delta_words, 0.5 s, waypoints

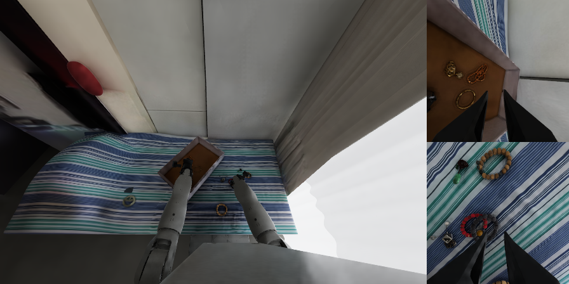R 203 992 313, 19 96 20, 72 0 -69, 31. L -198 882 466, -15 58 80, 24 -76 60, 29. Base. Camera 1052, 0 81 59, 100 0 0

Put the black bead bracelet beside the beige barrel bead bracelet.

R left 5 down 32 near 1 ccw 1 open 1 L right 0 open 1
